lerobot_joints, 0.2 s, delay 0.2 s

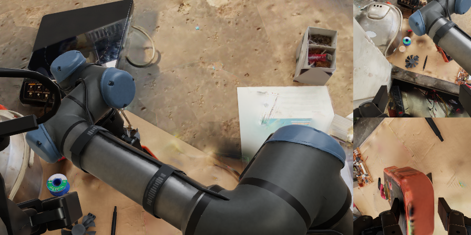R joints -53 -135 -54 -107 90 -92, 612 22 129, -34 -27 -90, 70 56 -43, 51. L joints -75 -56 -85 -100 83 12, 318 180 591, 49 -1 -87, 0 -100 1, 88. Camera 105 57 1030, 55 -17 -82, -29 -96 0
{"right_j1.pos": -52.6, "right_j2.pos": -135.2, "right_j3.pos": -53.8, "right_j4.pos": -106.7, "right_j5.pos": 89.6, "right_j6.pos": -92.1, "right_grip.pos": 58, "left_j1.pos": -75.2, "left_j2.pos": -56.4, "left_j3.pos": -85.0, "left_j4.pos": -99.7, "left_j5.pos": 82.6, "left_j6.pos": 12.0, "left_grip.pos": 100}

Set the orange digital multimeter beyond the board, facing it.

{"right_j1.pos": -52.6, "right_j2.pos": -135.7, "right_j3.pos": -54.0, "right_j4.pos": -106.7, "right_j5.pos": 89.7, "right_j6.pos": -92.1, "right_grip.pos": 97, "left_j1.pos": -75.2, "left_j2.pos": -56.4, "left_j3.pos": -85.0, "left_j4.pos": -99.7, "left_j5.pos": 82.6, "left_j6.pos": 12.0, "left_grip.pos": 100}
